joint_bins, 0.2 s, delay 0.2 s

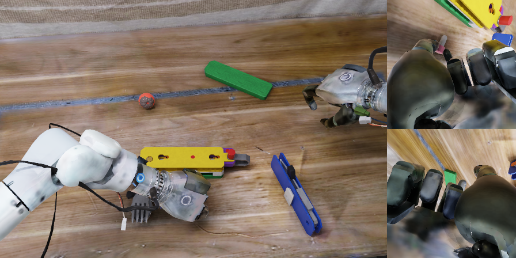R joints -53 -66 7 -111 -32 16 31, 538 -311 142, 21 5 -98, -93 -31 -21, 25, tips -9 -142 244, -9 -174 244, 5 -144 145, 30 -140 147, 46 -147 132. L joints 9 43 57 -104 119 -55 31, 430 -11 26, 52 -20 -83, -35 -94 0, 13, tips -43 152 230, -42 176 229, -22 150 141, 1 149 140, 15 160 128. Camera 29 42 881, 57 -9 -82, -15 -99 0

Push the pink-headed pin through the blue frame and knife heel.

128 128 128 128 128 128 128 72 128 128 128 128 128 128 128 128 128 128 128 128 128 128 128 127 127 129 128 129 128 129 0 128 128 128 128 128 128 128 128 128 128 128 128 128 128 128
